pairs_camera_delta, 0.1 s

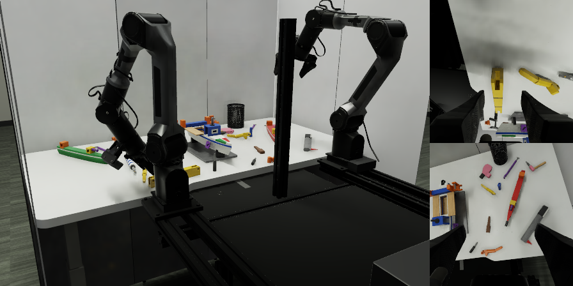R 272 -257 1374, -29 68 67, 93 3 37, 100. L -194 74 1110, 40 74 55, -61 -23 76, 51. Camera 453, -1 -96 -29

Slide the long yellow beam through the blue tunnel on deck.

L: position x=+5 y=+3 z=-2 rotation rx=-0.3 ry=+0.8 rz=-0.1 grip=-1
